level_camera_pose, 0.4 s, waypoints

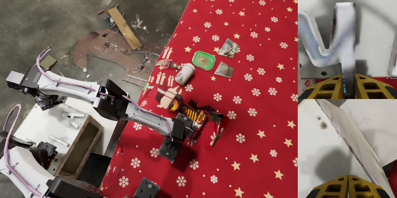R -396 735 263, -19 98 4, 83 14 54, 0. L -371 733 39, -1 100 1, 42 0 91, 12. Camera 1180, 0 93 36, 100 0 0
R401684316481598504583514554000 L407683260499600501542500591012

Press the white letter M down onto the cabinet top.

R400685315480598504583515554000 L404684260497600501540501592000
